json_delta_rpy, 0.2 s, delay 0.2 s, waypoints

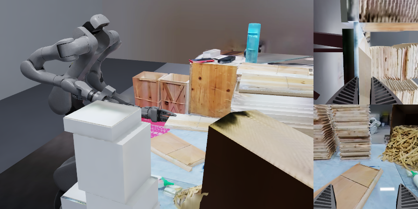R 340 -250 193, 93 2 -36, 1 -100 -2, 119. L 406 245 13, 100 -9 -1, 0 0 100, 22. Camera 980 -1668 833, -32 88 -34, 94 34 0

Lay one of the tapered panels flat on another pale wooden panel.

{"left": {"position": {"x": -6.5, "y": -44.3, "z": 57.3}, "rotation": {"roll": -0.2, "pitch": -0.1, "yaw": 0.3}, "grip": 0.00}}
